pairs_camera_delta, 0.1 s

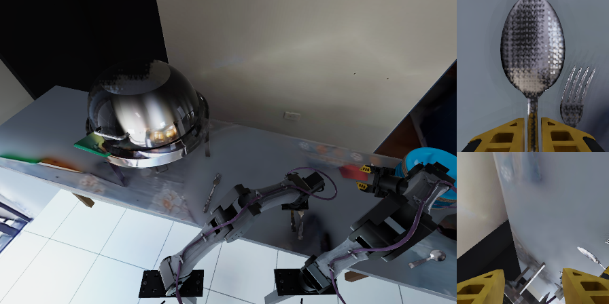R 490 91 778, -36 -13 92, -18 98 6, 38. L 262 219 879, 17 42 89, 98 -1 -18, 8. Camera 850, 3 -63 -77

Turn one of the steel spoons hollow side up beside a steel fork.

R: position x=+73 y=+39 z=-5 rotation rx=-5.2 ry=+12.5 rz=-11.2 grip=-1 | L: position x=-11 y=+12 z=+17 rotation rx=+6.9 ry=-2.6 rz=+12.7 grip=-8
